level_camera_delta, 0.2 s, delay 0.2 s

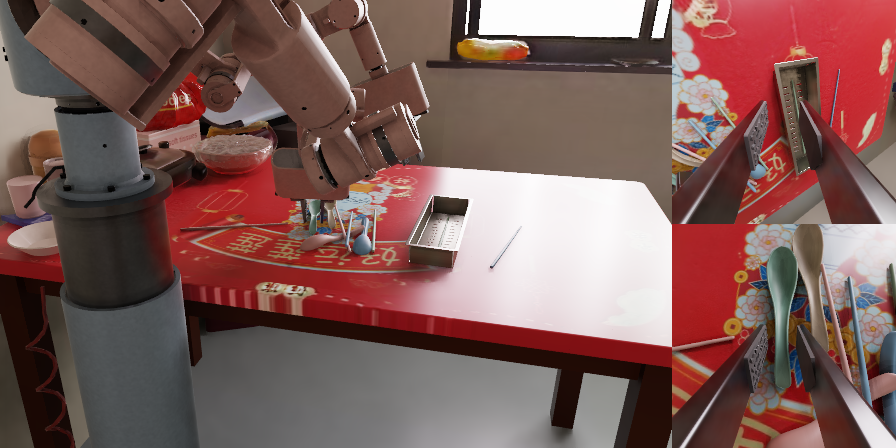R -47 466 1170, -1 84 55, 100 3 -4, 27. L 163 350 1218, 40 91 -6, 81 -38 -45, 29. Camera 493, 0 38 92, 100 0 0

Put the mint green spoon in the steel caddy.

R499504500500500500473 L500500500500500500501
